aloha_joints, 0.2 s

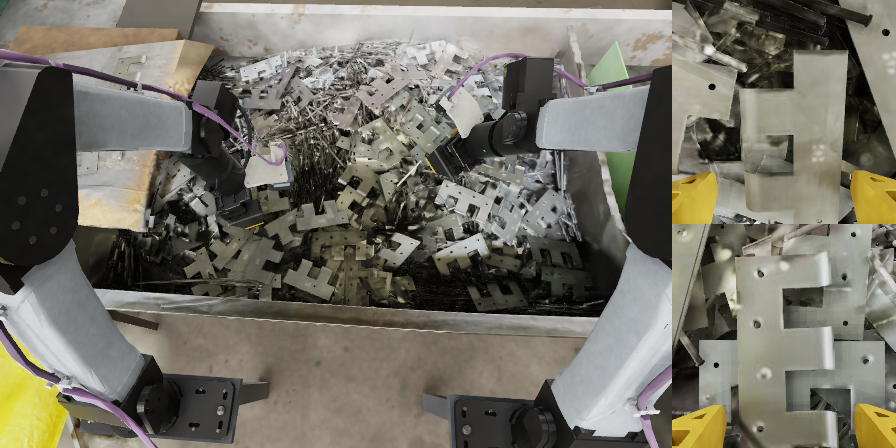R joints 1 124 70 -8 -26 -41, 462 -166 82, 41 45 -79, 75 -66 2, 61. L joints -6 116 62 -30 11 66, 344 186 59, 7 -20 -98, -95 -30 -1, 65. Camera 53 -3 661, 38 5 -92, 7 -100 -3
[-0.099, 2.029, 1.079, -0.531, 0.187, 1.158, 0.70, 0.025, 2.159, 1.218, -0.137, -0.450, -0.712, 0.65]

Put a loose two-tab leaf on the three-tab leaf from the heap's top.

[-0.094, 2.038, 1.088, -0.545, 0.191, 1.160, 0.70, 0.025, 2.159, 1.218, -0.137, -0.450, -0.712, 0.65]
